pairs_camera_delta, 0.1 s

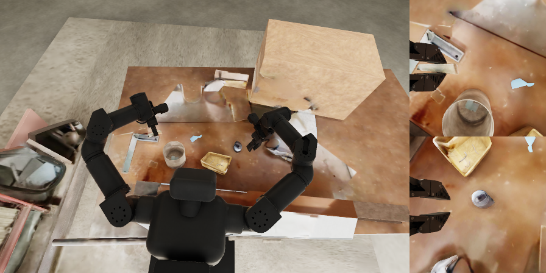R 290 74 1325, -14 52 84, 91 -27 32, 27. L -303 -22 1312, -3 51 86, 43 79 -45, 20. Camera 1297, 2 -51 -86

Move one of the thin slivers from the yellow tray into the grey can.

R: position x=-27 y=+8 z=-2 rotation rx=+0.8 ry=-3.4 rz=-8.4 grip=-1 | L: position x=+0 y=+0 z=+0 rotation rx=+0.1 ry=+0.1 rz=+0.0 grip=-20
